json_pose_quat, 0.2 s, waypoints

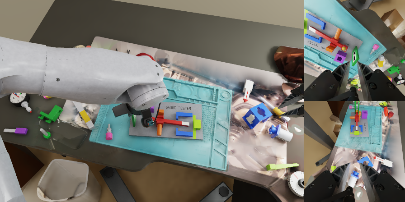R 443 -286 170, -6 50 -86, 99 10 -1, 23. L 402 141 129, 22 15 -97, -56 83 0, 17. Camera 83 40 790, 47 7 -88, 16 -99 0
{"right": {"position": [0.443, -0.286, 0.170], "rotation": [0.197, -0.648, -0.716, -0.171], "gripper": 0.023}, "left": {"position": [0.402, 0.141, 0.129], "rotation": [0.126, -0.291, 0.948, 0.039], "gripper": 0.017}}

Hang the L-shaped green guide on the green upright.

{"right": {"position": [0.443, -0.286, 0.169], "rotation": [0.197, -0.648, -0.716, -0.170], "gripper": 0.024}, "left": {"position": [0.398, 0.187, 0.153], "rotation": [0.122, -0.339, 0.932, 0.040], "gripper": 0.032}}
